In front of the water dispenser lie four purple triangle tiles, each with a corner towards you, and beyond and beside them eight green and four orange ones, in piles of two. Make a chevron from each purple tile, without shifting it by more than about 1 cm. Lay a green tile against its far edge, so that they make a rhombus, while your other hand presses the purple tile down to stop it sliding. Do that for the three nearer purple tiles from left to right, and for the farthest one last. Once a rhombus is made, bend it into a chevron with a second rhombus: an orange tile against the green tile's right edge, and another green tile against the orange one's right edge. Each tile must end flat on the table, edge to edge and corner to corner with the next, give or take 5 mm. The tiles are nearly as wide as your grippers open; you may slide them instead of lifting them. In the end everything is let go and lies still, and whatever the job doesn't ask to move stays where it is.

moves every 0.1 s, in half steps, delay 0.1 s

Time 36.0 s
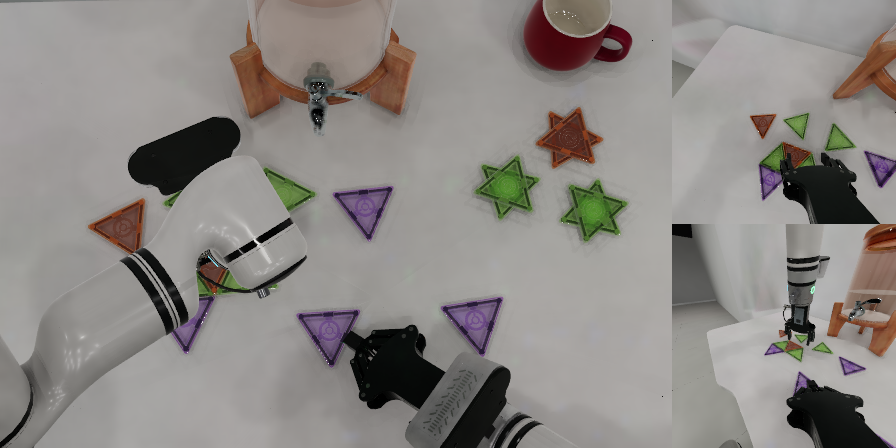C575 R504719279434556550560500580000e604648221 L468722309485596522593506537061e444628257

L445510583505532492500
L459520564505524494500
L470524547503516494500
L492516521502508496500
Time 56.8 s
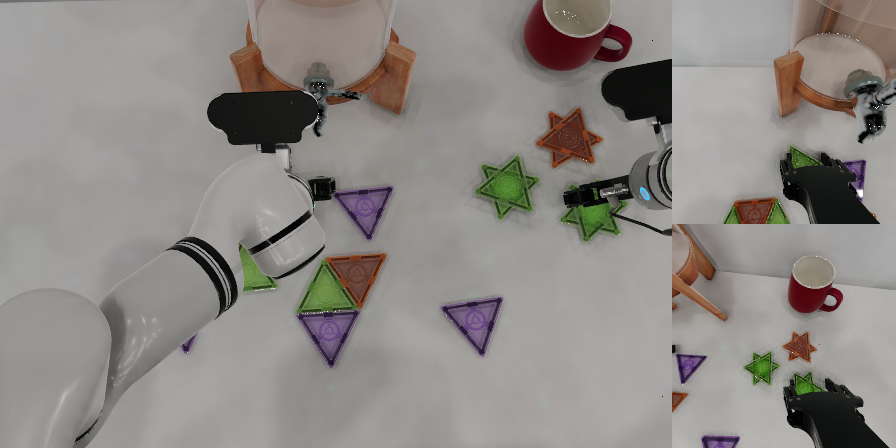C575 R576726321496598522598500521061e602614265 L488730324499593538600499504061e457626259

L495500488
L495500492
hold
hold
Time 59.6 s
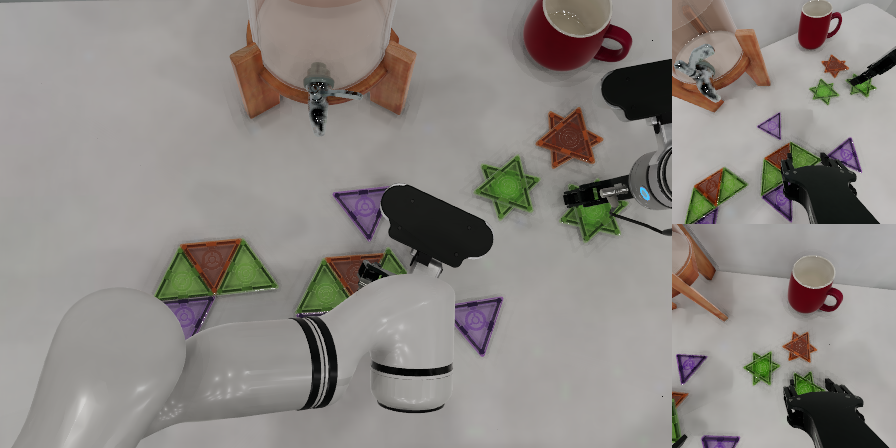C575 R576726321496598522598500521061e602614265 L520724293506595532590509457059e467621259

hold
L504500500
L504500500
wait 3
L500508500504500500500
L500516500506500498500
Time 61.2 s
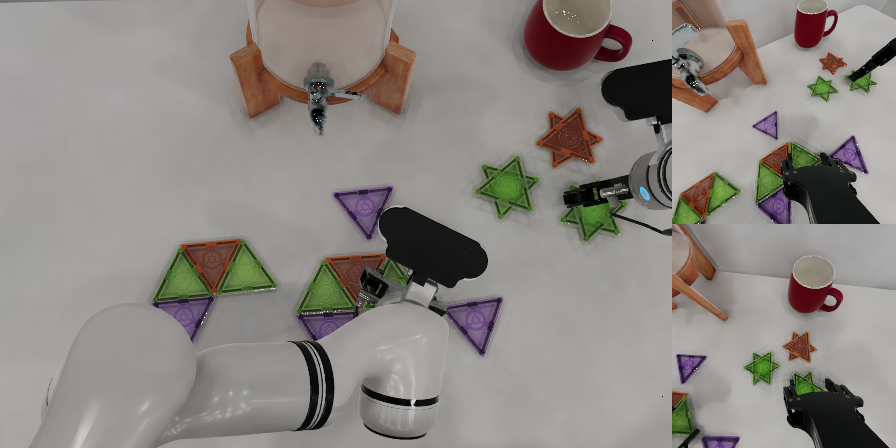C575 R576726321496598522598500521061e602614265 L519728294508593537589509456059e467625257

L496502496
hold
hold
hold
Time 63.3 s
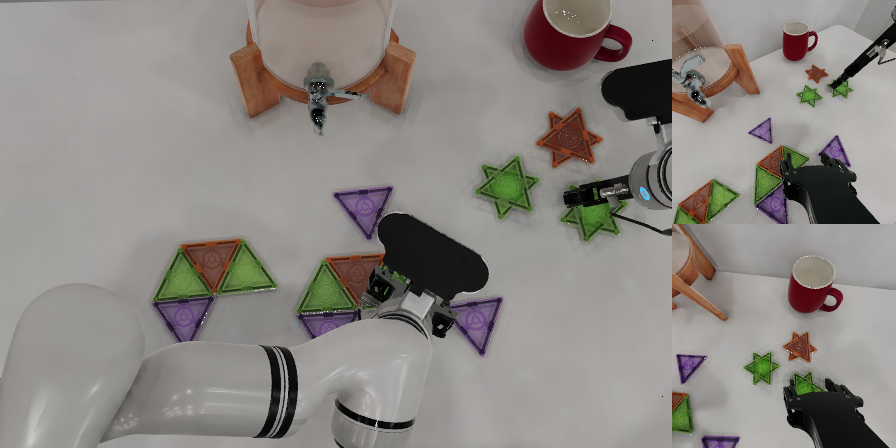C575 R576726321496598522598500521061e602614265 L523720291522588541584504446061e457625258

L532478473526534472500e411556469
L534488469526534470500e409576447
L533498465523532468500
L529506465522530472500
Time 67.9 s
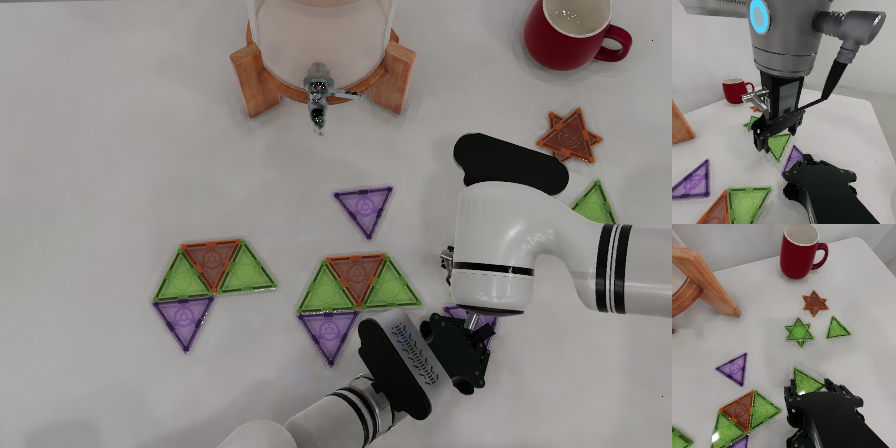C575 R540724296516598516593491465059e575621274 L543728282570555545554500416000e443656224

L492508501
L492508501
L492508501
L492508501
L494506501
L494506501
L494506501
L494506501
L494506501
L494506501
L494506501
R500510500 L494506501
R500518498 L494506501
R499520494 L494506501
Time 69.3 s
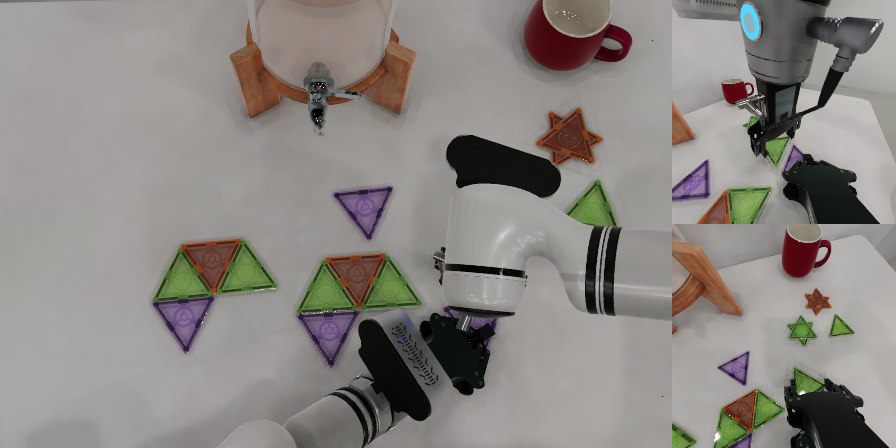C575 R540726297516597516593491464059e574622274 L543728282570555545554500416000e443656224

R499518494 L494506501
R500512496 L494506501
R501510494 L494506501
R499512494 L494506501
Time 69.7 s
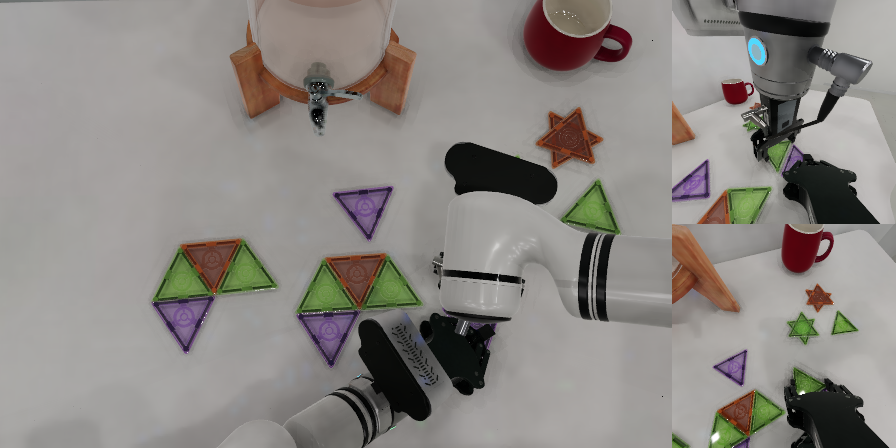C575 R540728296515597516593491464059e574624273 L543728282570555545554500416000e443656224

R501510492 L494506501
R501506490 L494506501
R499502492 L494506501
R500502496 L494506501
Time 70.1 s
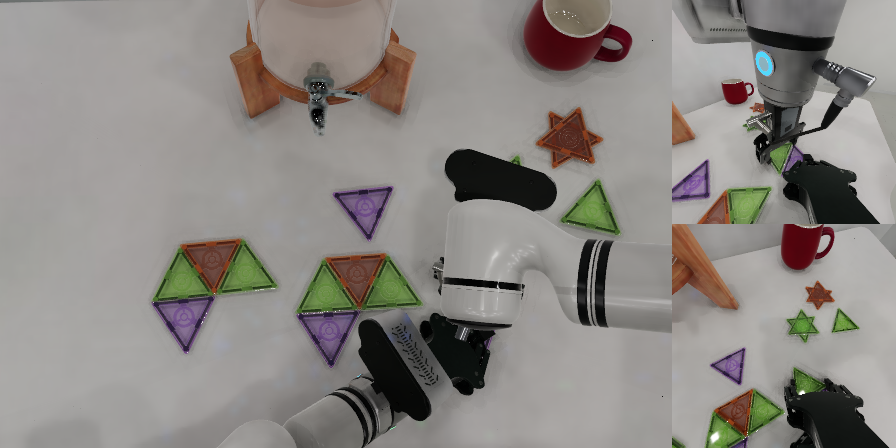C575 R540729295515598516593491464059e574625273 L543728282570555545554500416000e443656224

L494506501
L494506501
L494506501
L494506501
L494506501
L494506501
L494506501
L494506501
L494506501
L494506501
L494506501
L494506501
L494506501
R500500500500500500514 L494506499
L496506496
L496506498
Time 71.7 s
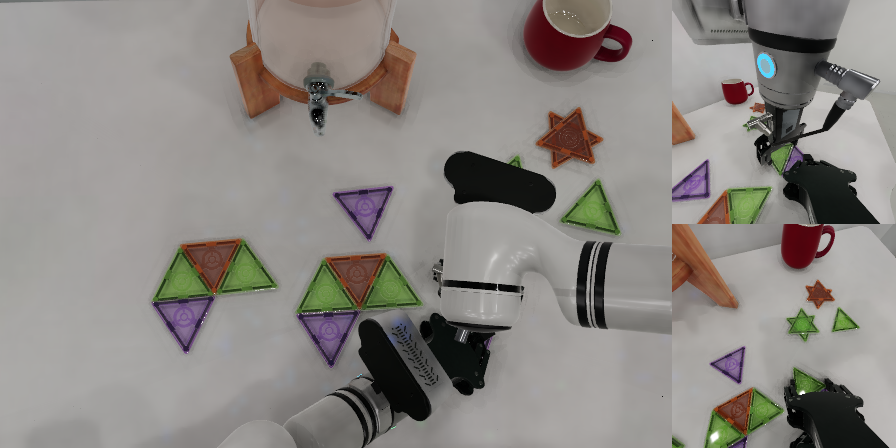C575 R540730295516598516593491465061e574625273 L543728282570555545554500416000e443656224

L496506498
R496496500 L496506498
R494492502 L496506498
R492480503496500502500 L500498500500498500500
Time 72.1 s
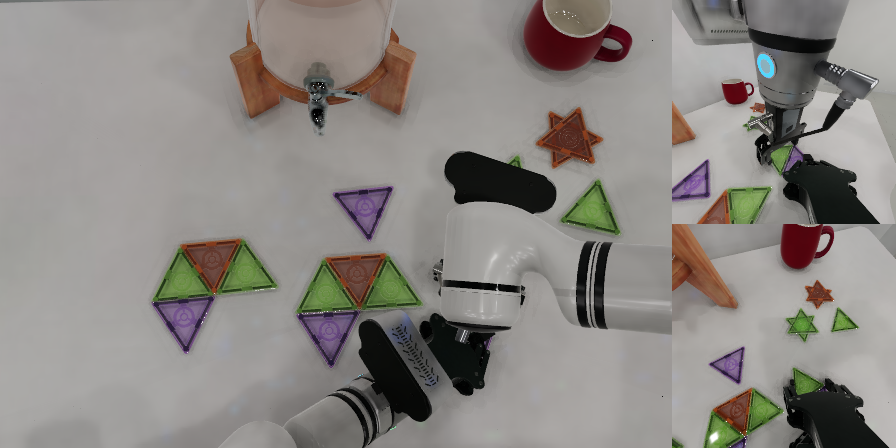C575 R540729295516597516593491464062e574624273 L543728282570555545554500416000e443656224

R492472503492500503500 L504492504502498498500
R506476520496496502500 L500482500
R515482531502492502500 L496470496
R528484550506488503500 L487464507500496498500
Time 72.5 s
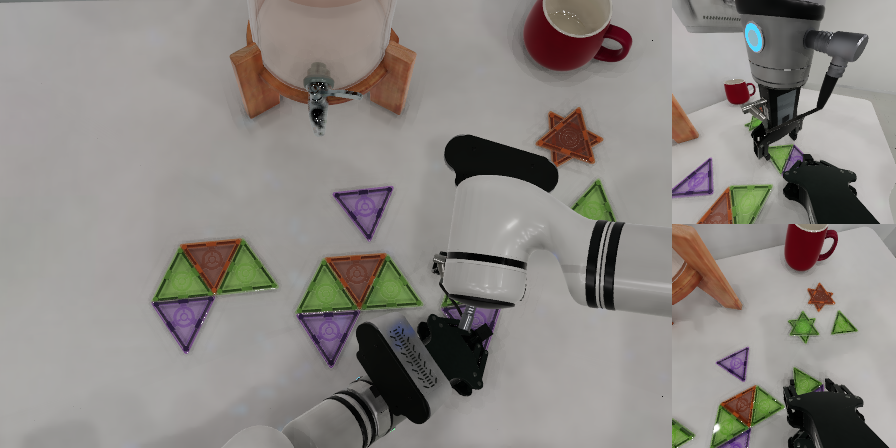C575 R541725297514598513594491468062e576621274 L542726281570555546555500417000e441655225

R533484561506482503500 L478464522500488500500
R547484576508478503500 L461464539500480500500
R549488584510476505500 L452460548498474500500
R558492591510476505500 L431468566496466502500
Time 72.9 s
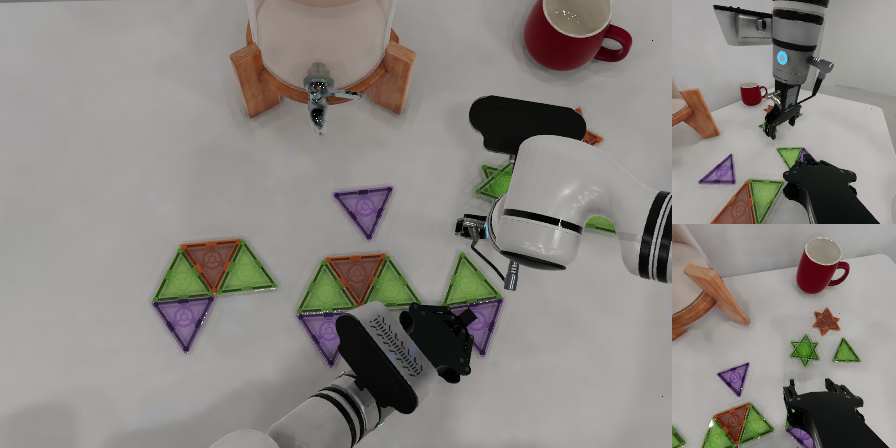C575 R549723312508597521599495486062e584618273 L533720288562557555567500425000e436653228

R558496591510476505500 L426472572496464502500
R558500591510478505500 L420482575496464502500
R554502588508478505500 L424488573498464502500
R547506578508482505500 L431496566498466502500
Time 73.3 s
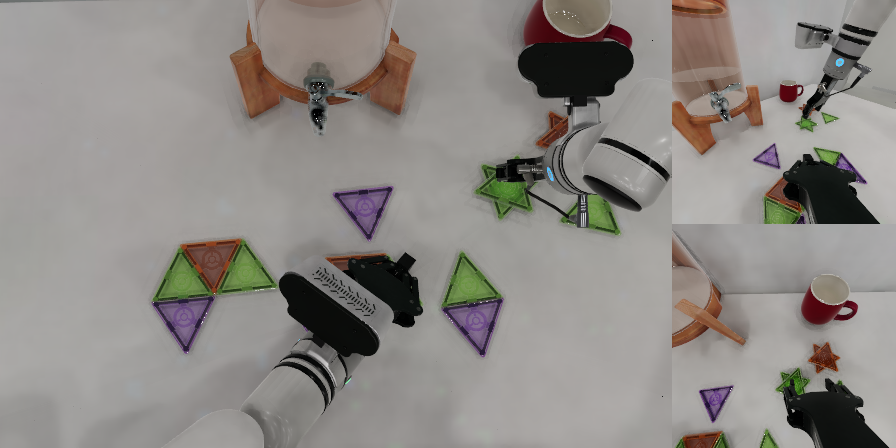C575 R560723330500596528600497507062e589617272 L516717304543560568584501446000e433652229

R542510571508484505500 L439502557496470500500
R528514548504488506500 L457506544498478498500
R521512536504494506500 L473506534500484500500
R505508518 L495500516500492498500
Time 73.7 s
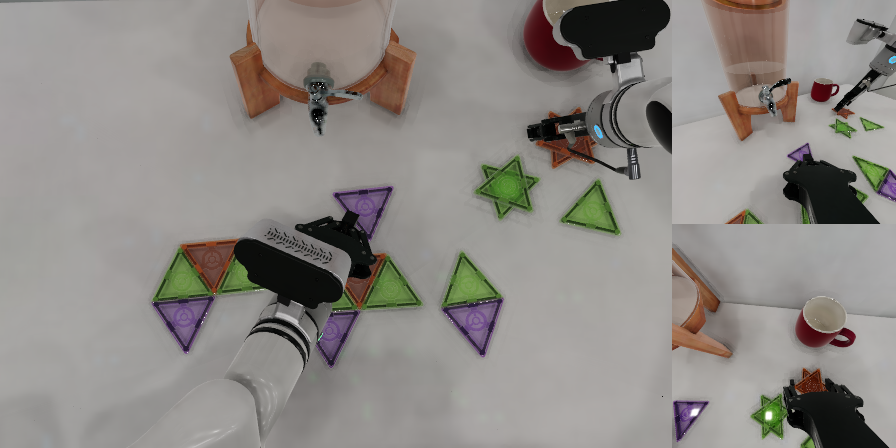C575 R567725342495595532598499519062e589620271 L504720313529562573592501462000e434652229

R500504504 L506492505
R494500501 L510490501
R496498502 L510492503
R496498502 L508494503
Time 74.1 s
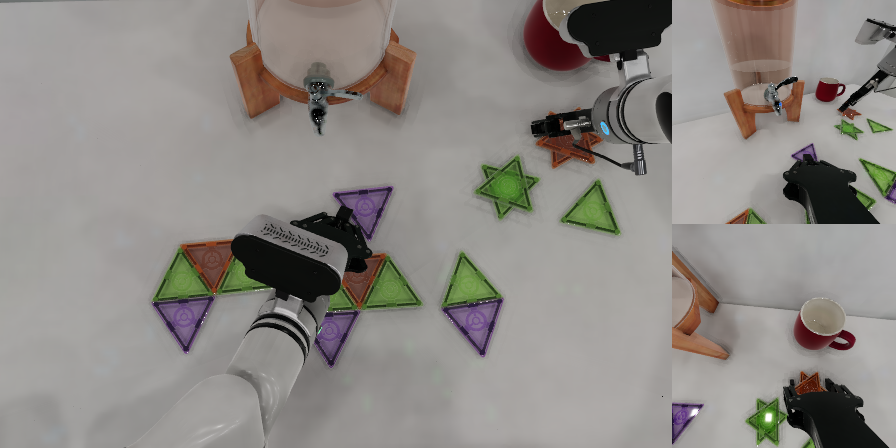C575 R568725342494594532598500518062e588621270 L503720314528562573593501463000e435652229

R496498502 L508492501
R496498502 L508494501
L504496502
hold
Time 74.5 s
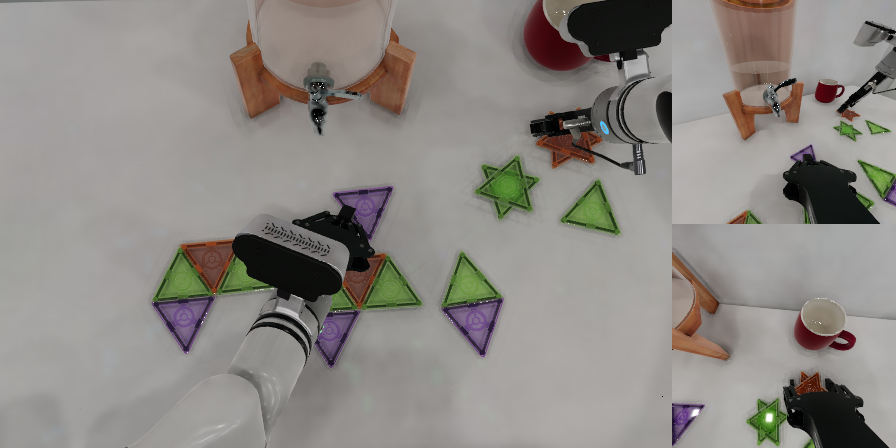C575 R567725342494594532598500518062e588621270 L504719314529562573593500463000e435652229

hold
R498508500
R496516500504500500500
R498516500
R499514492
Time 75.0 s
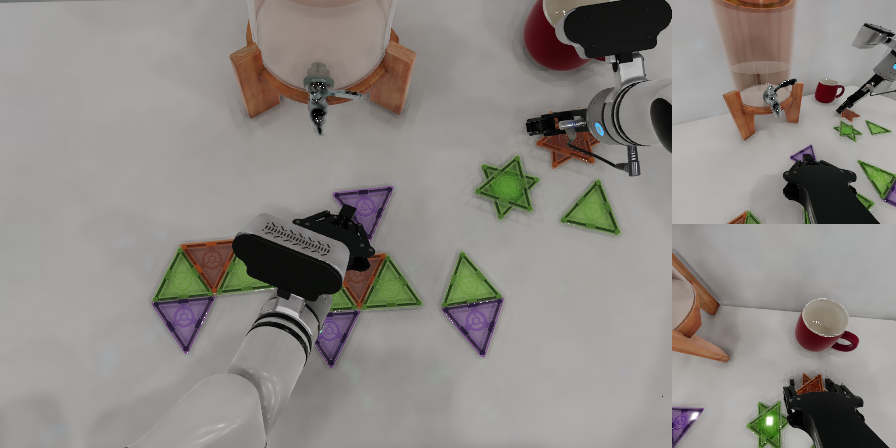C575 R566727342494594534598500518062e588622270 L504719314529562573593500463000e435652229

R497510490498502500500
R497506490
R503504488496500498500
R507502485494498497500
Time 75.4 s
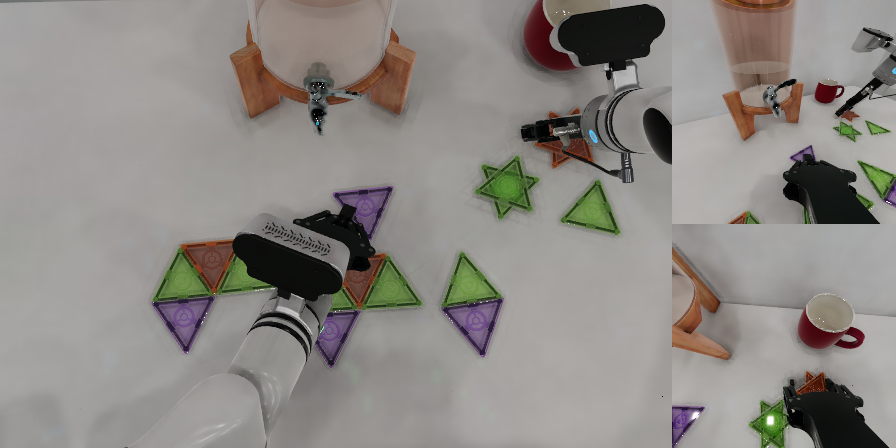C575 R565728341494594533598500518062e587623270 L505719314529561573593500463000e435652229

R507500487494500499500
R504498496
R504500500
hold
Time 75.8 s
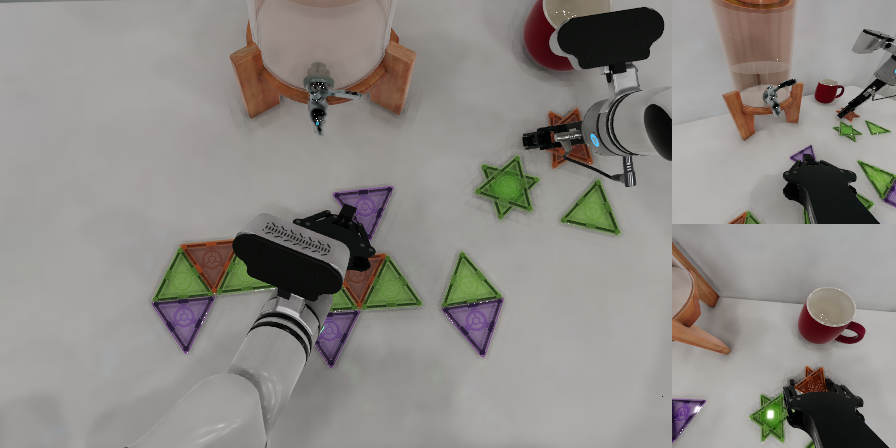C575 R566728339494595530598500518062e587623270 L505719314529561573593500463000e435652229

hold
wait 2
R500500500500500500491
R500500500500500500491
R500500500500500500494
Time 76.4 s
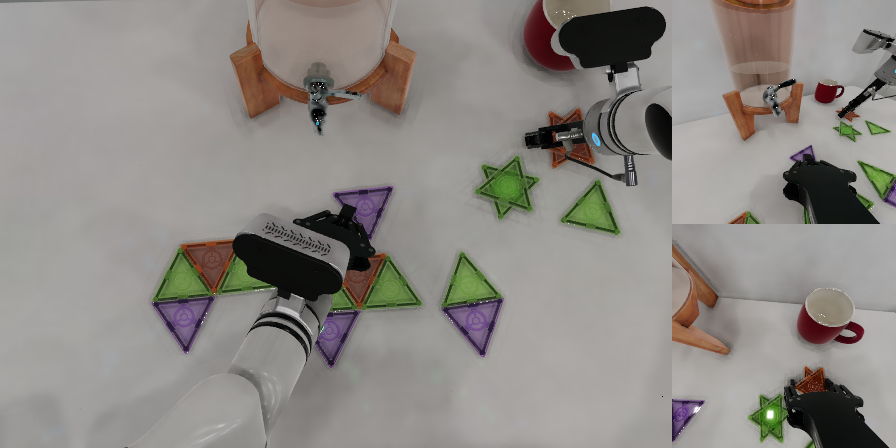C575 R566728339494595530598500518059e588622270 L505719314529561573593500463000e435652229

R500500500500500500495
R500482500500500500495
R500466500500500500505
R495466488500506500500
R488474471500514500500
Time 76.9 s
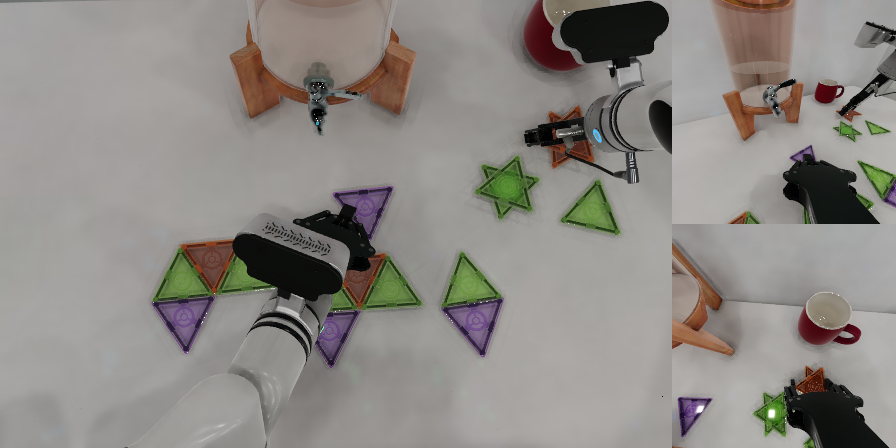C575 R565724338494595530599502514059e590619270 L505719314529561573593500463000e435652229

R469480444498520502500
R462482427498528504500
R455490413496532504500
R452496406496532504500
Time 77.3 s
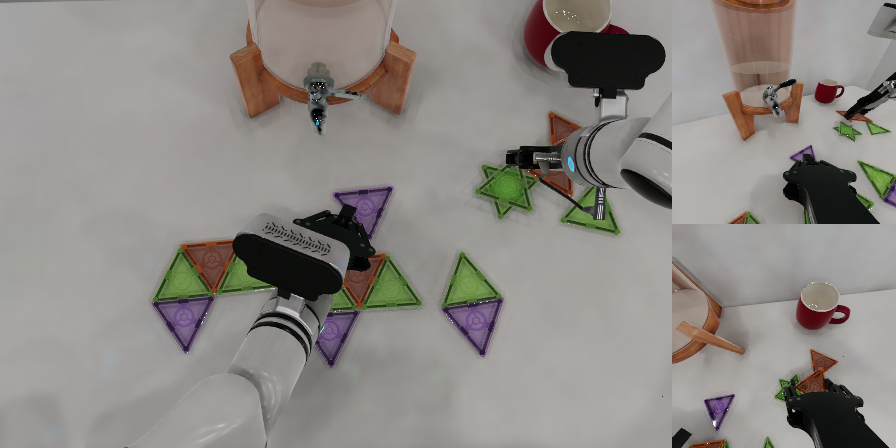C575 R557721324497596529599506490059e594616270 L505719314529561573593500463000e435652229

R450506410496530504500
R450514412496528504500
R462518431496522502500
R470520448498516502500
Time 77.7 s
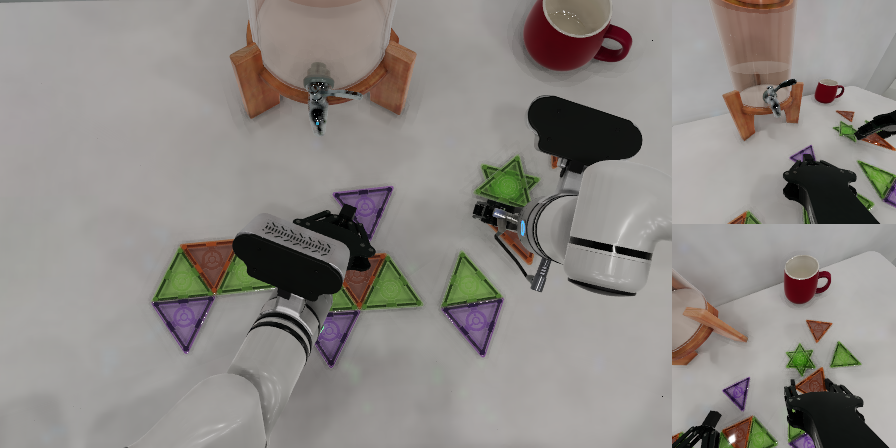C575 R547722307501596527594508468059e593619269 L505719314529561573593500463000e435652229

R486512475500510502500e493526493
R495506486
hold
hold
